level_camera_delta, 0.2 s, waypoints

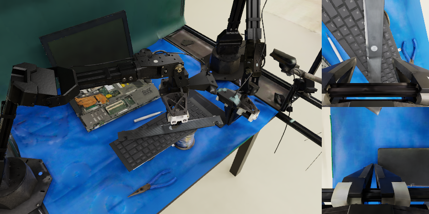R 255 733 600, -25 93 -27, -66 4 75, 0. L 35 600 512, 0 100 -1, 20 -1 -98, 63. Camera 747, 0 73 68, 100 0 0

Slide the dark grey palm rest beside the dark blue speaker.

R477504527502501500500 L500500500500500500500
